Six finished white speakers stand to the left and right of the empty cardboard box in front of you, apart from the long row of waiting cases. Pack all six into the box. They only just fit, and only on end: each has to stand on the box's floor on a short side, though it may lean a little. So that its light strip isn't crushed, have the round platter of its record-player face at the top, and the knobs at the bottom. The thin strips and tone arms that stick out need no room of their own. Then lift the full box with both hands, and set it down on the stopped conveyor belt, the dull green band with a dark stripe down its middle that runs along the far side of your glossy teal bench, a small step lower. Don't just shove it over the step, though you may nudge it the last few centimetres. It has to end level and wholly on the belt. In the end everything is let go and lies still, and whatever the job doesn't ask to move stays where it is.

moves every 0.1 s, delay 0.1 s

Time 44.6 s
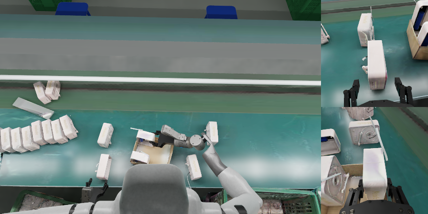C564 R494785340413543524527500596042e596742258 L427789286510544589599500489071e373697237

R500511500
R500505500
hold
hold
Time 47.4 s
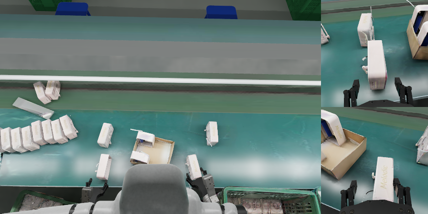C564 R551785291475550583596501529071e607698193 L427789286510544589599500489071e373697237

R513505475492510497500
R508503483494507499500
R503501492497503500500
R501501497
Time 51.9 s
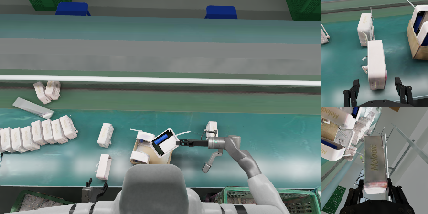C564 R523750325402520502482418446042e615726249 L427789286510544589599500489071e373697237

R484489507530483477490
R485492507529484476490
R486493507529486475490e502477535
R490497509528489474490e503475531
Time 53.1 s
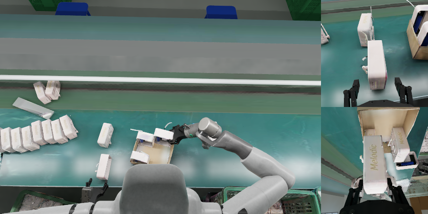C564 R516751332445582515474500404042e615709276 L427789286510544589599500489071e373697237

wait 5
R500508499499500500490
R501517498
R502534497
R502544497e504497496
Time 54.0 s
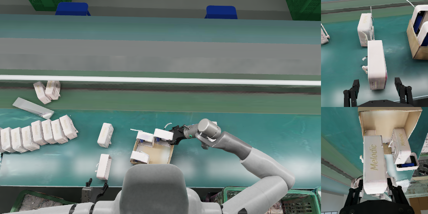C564 R516755332445582516474501403042e616710275 L427789286510544589599500489071e373697237

R502546497e503495499
R504541500
R503535503
R502532502
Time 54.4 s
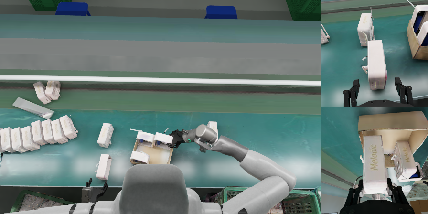C564 R517771332445582516474501403042e616709274 L427789286510544589599500489071e373697237

R501525501e499495506
R501520500e500491508
R503515501
R502514501
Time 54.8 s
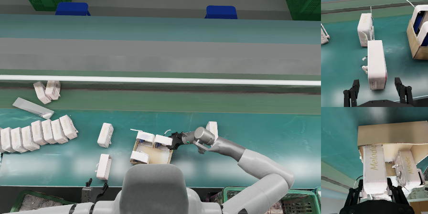C564 R517780333445582515474500403042e615709276 L427789286510544589599500489071e373697237

R500512500
R499511498e499494506
R500507498e500492506
R501502500
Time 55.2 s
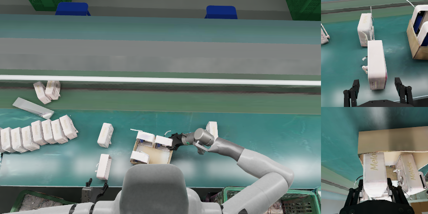C564 R517784333445582515474500403042e615709277 L427789286510544589599500489071e373697237

hold
hold
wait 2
R501501500499500500514
R501501500499500500511
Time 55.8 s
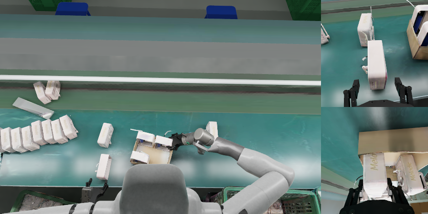C564 R517784333445582514474499403043e615707278 L427789286510544589599500489071e373697237

R500501500500500500509
hold
hold
R499500498
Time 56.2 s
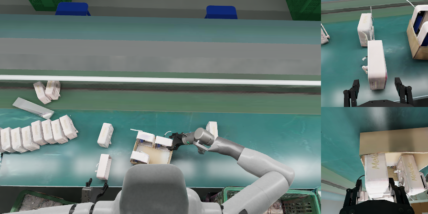C564 R517784334445582515474500403052e616707277 L427789286510544589599500489071e373697237

R499500498
R503491498
R506482498
R523478502499510499520
R537479504497519498520
R553492505495528496513
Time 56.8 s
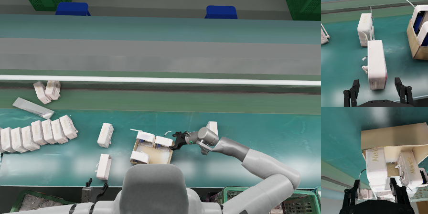C564 R526777334448583520461497408069e619703272 L427789286510544589599500489071e373697237

R560502507494535495500
R561508505494536494500
R558508505494534494500
R556508505494534495500
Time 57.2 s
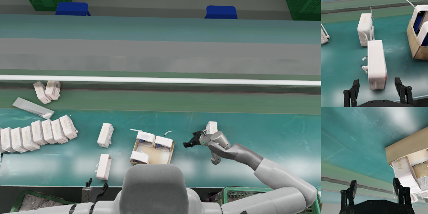C564 R547778336466588533424495435071e625699261 L427789286510544589599500489071e373697237

R557507506494535495500
R554507506495532495500
R551506507495529495500
R542505505496524496500
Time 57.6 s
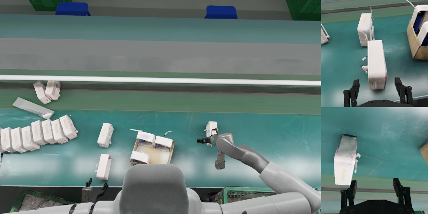C564 R572781338492593536401498483071e626697257 L427789286510544589599500489071e373697237

R534504505497519497500
R522503503498513498500
R514501503499508499500
R505500501500503500500
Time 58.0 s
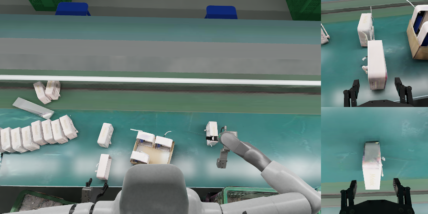C564 R582782339501594534400501503071e626696256 L427789286510544589599500489071e373697237

R501500501
R501500501
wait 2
R500508502
R500516504
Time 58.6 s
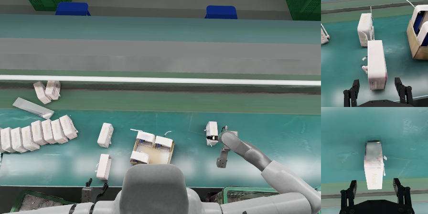C564 R583783340502594535400501504071e626697257 L427789286510544589599500489071e373697237

R499525504
R499529505
R499525503
R499520502
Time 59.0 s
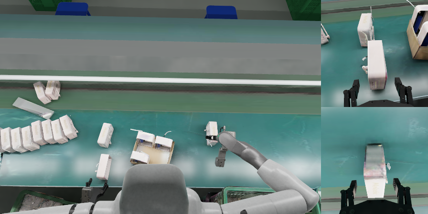C564 R583792343502594535400501504071e625701259 L427789286510544589599500489071e373697237

R499511501499500500460
R499505499499500500460
R499501499500500500460
R499501499500500501460
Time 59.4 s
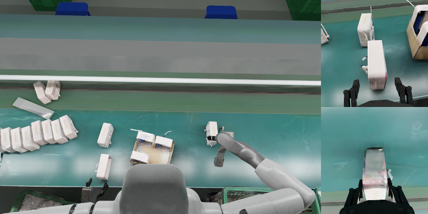C564 R583795343502594534400501504042e624703261 L427789286510544589599500489071e373697237

R499501499500500501460
R499501499500500500460
hold
hold
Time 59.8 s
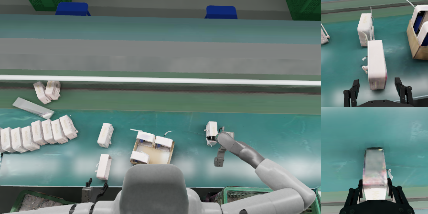C564 R583795343502594534400500504043e624702260 L427789286510544589599500489071e373697237

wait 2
R498491498499501501490
R496481498499502502490
R486463496498510508490
R475453492495517513490
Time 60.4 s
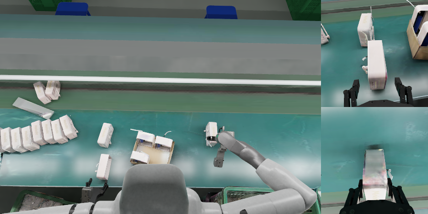C564 R580790341500595531400497509043e624701260 L427789286510544589599500489071e373697237

R462447489493525519490
R454446486491531524490
R449449482489531526490
R448452480487529527490
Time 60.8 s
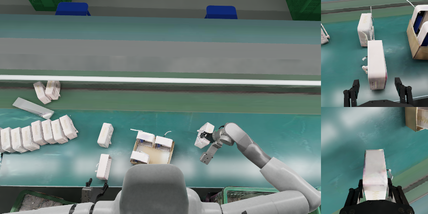C564 R563771334481596522417472548042e626697258 L427789286510544589599500489071e373697237

R449459479484524528490
R450463479483521529490
R452471479481518530490
R454477477480515530490
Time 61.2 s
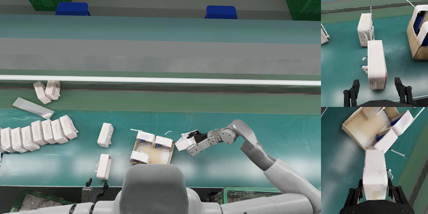C564 R537754323442581510460461583042e627694255 L427789286510544589599500489071e373697237

R458486477480517530490
R460492475479519529490
R466504472479520525490e503499483
R471511474480520522490e502502485
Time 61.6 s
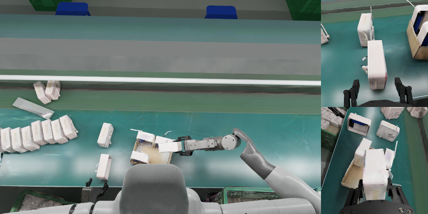C564 R520749315415552512499476597042e628693250 L427789286510544589599500489071e373697237

R477513476483518518490
R482513479486515514490
R488508485490510509490
R492505490493506506490
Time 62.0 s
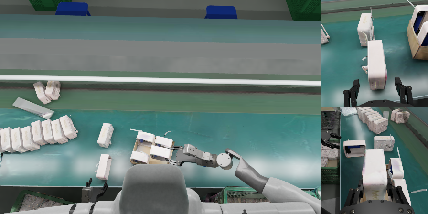C564 R512754308410537523524497597042e628694247 L427789286510544589599500489071e373697237

R495501496497503503490
R498500498
R499498500
R499498501
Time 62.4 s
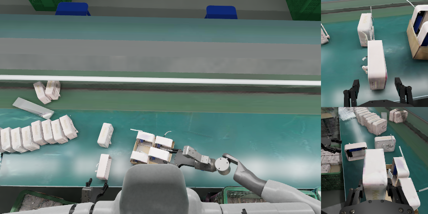C564 R511754307410535524526501596042e628695247 L427789286510544589599500489071e373697237

R499498501
R500498501
R500498501
R499498501
R500498501
R500498501
R499498501
R500498501
R500498501
R499498501
R500498501
R500498501
R499498501
R500498501
R500498501
R499498501
R500498501
R500498501
R500498501
R500498501
R500498501
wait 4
R500509500 L501505505
R501518499 L502510510
R501534498 L502513518
R500543499 L502516522
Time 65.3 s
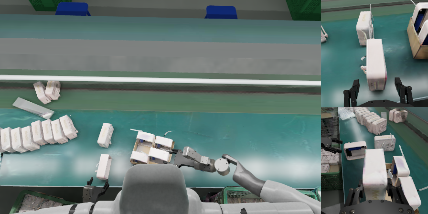C564 R511758307409535525526499596042e627698247 L427792288510544589599499489071e373699236

R499545498 L502512519
R499541497 L501508514
R499536494 L500504508501500500460
R499532493 L499501504501500500460
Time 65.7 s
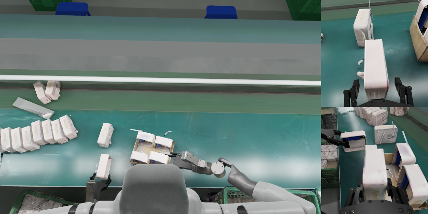C564 R511774307410535525526500596042e624708248 L428797294510544589599499489066e374703234

R499525493 L499500501500500500460
R499521495 L500499501500500500460
R499517497e494513495 L500499501500500500460
R499516497e495513495 L500499501500500500460
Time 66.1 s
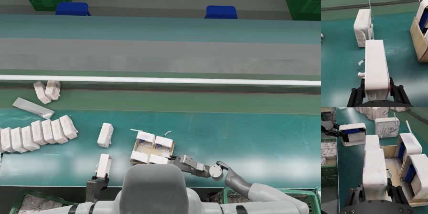C564 R511784305410535525526500596042e622714248 L428797295510544589599499489043e374703234

R499513497
R499511497
R499507498
R499504498
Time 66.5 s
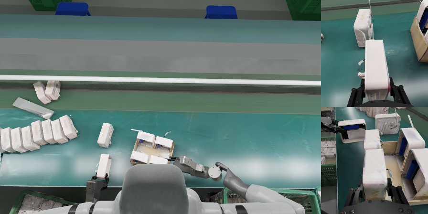C564 R511788305410535525527500596042e621717247 L428797295510544589599499489043e374703234

R499502498
R499501498
R499501498
R500501498
R500501498
R499501498
R499501498
R500501498
R500501498
R499501498
R499501498
R500501498
R500501498
R499501498
R499501498
R500501498
R500501498
R500501498
R499501498
R499501498
R500501498
R500501498
R500501498
R500501498500499500514 L501491501501501500490
R500501498500499500511 L502482503502501499490
R505494498500499499509 L511470517508502494490
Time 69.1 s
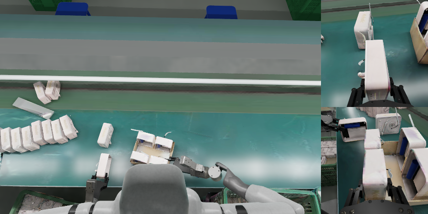C564 R511788305409534524526500597051e621716247 L428793296511542590599499488043e374702235

R511486498 L519463530513504489490
R518470514496499503520 L527461544520506485490
R522459529493498507520 L531464552523507483490
R523454548492497508513 L535464550522511483490
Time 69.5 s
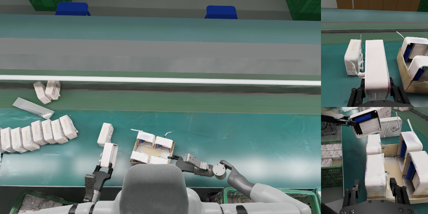C564 R516777308407530519523508597069e623712249 L440779311525516595596482478043e374705236

R521456554490495509500 L537462545519514485490e510528498
R514451545490494512500 L541460532514520488490e503512507
R509447531490493514500 L543458522510524491490
R504455511492492512500e494510509 L543460513507528495490
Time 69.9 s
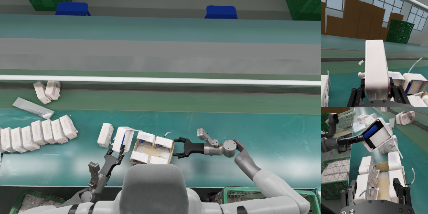C564 R522760321402518507512526596071e622711254 L455766323548493587583472452043e377712236

R501462500494493510500e496507503 L545463506505531497490
R500474497495496507500 L542471500502532497490
R501484500497497504500 L540477498501532497490
R500492501 L535487496500532497490e509524511
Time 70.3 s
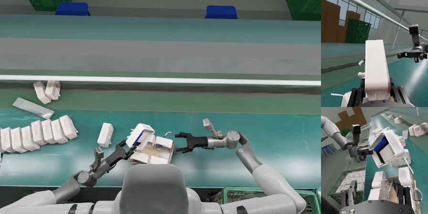C564 R523746321400505497498535594071e621713256 L475752323584486552546469417043e376711245

R500497503 L532492496499532496490e515536514
R500499502 L525496498498526497490
L521496500499520497490
L514498499499514498490
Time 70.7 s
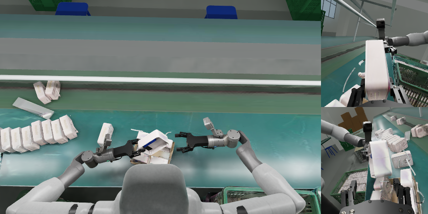C564 R523745321400504496498535594071e621714257 L487750320597483515509465407043e381721251

L510500500499509499490
L504501500500504500490
L502500500
hold
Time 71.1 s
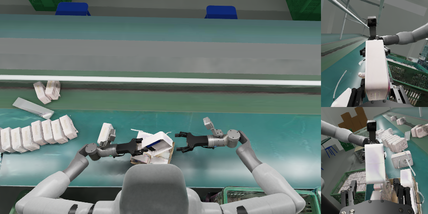C564 R523745322400504496498535594071e621714257 L489750320598482508501465406043e384725255

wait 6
R489501500
R479501501
R475501497
R478501497501499501500
